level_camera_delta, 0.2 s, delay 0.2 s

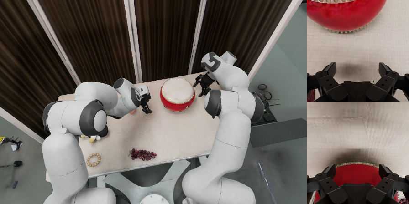R 276 1046 779, -49 86 -14, 25 -1 -97, 85. L -54 1045 657, 45 89 11, 25 0 -97, 85. Camera 1106, -2 83 55, 100 2 0

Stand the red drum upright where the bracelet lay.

R500503500500500500499 L527505528501500496501
